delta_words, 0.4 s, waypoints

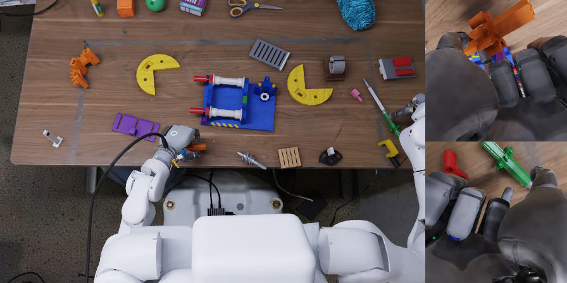R 600 1206 454, -27 95 -15, -87 -31 -38, 35, tips -59 -146 230, -57 -189 230, -25 -142 130, -7 -150 124, 12 -154 121. L -47 1204 350, 26 97 2, -8 1 100, 17, tips -51 152 225, -52 178 226, -20 146 129, -1 148 123, 18 153 118. Camera 1279, 0 96 29, 100 0 0

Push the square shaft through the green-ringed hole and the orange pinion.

R right 18 down 6 near 4 tipnear 2 cw 2 open 3t500499500i500500500 L right 0 tipaway 0 close 17i500500500
